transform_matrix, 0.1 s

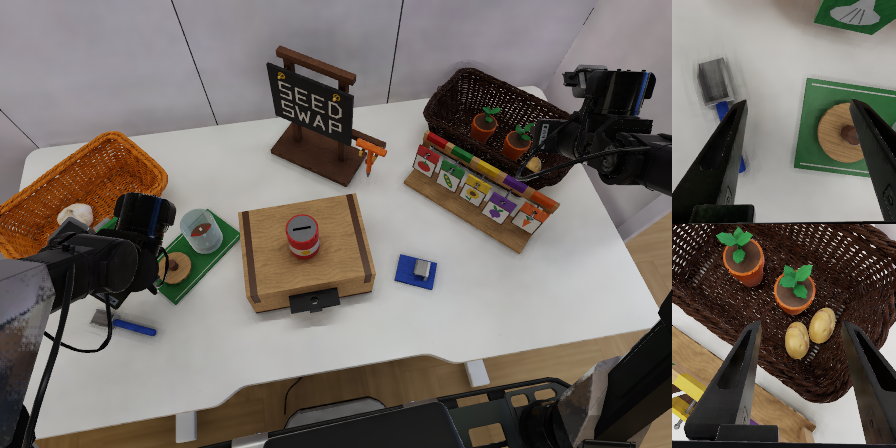R 447 -445 189, 72 -19 -67, -25 -97 1, 53. L 359 307 107, 39 45 -80, 77 -63 3, 68. Camera 45 7 757, 46 -9 -89, -18 -98 0
right matrix: 0.646 -0.253 0.720 0.447 -0.164 -0.967 -0.193 -0.445 0.745 0.006 -0.667 0.189; gripper: 0.053
left matrix: 0.496 0.774 0.392 0.359 0.633 -0.632 0.447 0.307 0.594 0.026 -0.804 0.107; gripper: 0.068

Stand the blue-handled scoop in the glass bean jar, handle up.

right matrix: 0.646 -0.252 0.720 0.447 -0.164 -0.968 -0.192 -0.445 0.745 0.006 -0.667 0.189; gripper: 0.052
left matrix: 0.483 0.801 0.353 0.339 0.663 -0.598 0.450 0.304 0.572 0.016 -0.820 0.095
